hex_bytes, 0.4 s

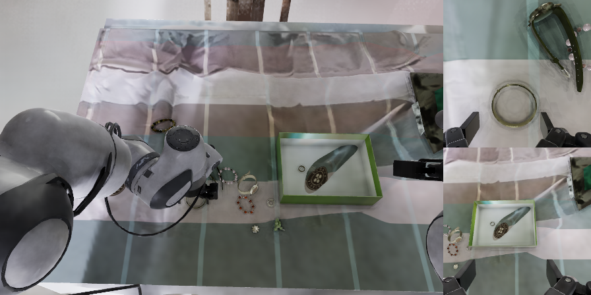R 365 568 267, 0 89 47, 100 1 -3, 88. L -81 943 341, 0 100 -2, 100 0 -2, 78. Camera 964, 0 88 48, 100 0 0

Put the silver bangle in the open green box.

8008008008008008000007FB7FF7FC800800800211
